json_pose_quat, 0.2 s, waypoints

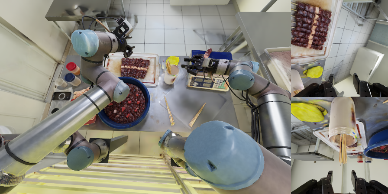R 562 -267 278, 39 84 -38, -91 41 -5, 44. L 622 56 368, 69 -34 -64, 73 26 64, 44. Camera 166 -49 812, 30 3 -95, 4 -100 -2
{"right": {"position": [0.562, -0.267, 0.278], "rotation": [0.476, -0.464, 0.691, 0.285], "gripper": 0.044}, "left": {"position": [0.622, 0.056, 0.368], "rotation": [0.408, 0.598, 0.681, 0.109], "gripper": 0.044}}

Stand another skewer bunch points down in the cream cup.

{"right": {"position": [0.493, -0.290, 0.208], "rotation": [0.405, -0.619, 0.647, 0.186]}, "left": {"position": [0.621, 0.056, 0.368], "rotation": [0.408, 0.598, 0.681, 0.108]}}
